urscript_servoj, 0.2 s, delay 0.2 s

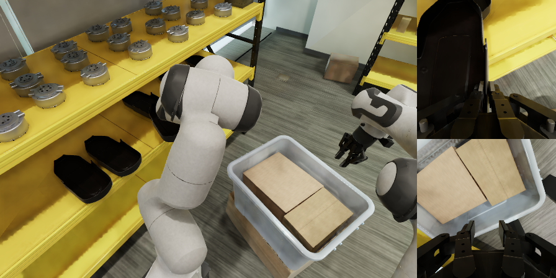R joints 6 37 8 -83 13 107 13, 635 -51 162, -26 24 -94, -77 -64 5, 35. L joints -24 22 56 -136 -1 173 -79, 488 603 148, 20 45 -87, 88 -48 -4, 7. Camera -202 -15 959, 57 40 -72, 58 -82 -1
servoj([0.1027, 0.6426, 0.1371, -1.4476, 0.2182, 1.8710, 0.2291]) # right
rq_move(149) # right
servoj([-0.4276, 0.3881, 0.9849, -2.3817, -0.0163, 3.0114, -1.3762]) # left
rq_move(235) # left

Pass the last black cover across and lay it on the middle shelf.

rq_move(147) # right
servoj([-0.4197, 0.6031, 1.0383, -2.3225, -0.1090, 2.9815, -1.5587]) # left
rq_move(255) # left
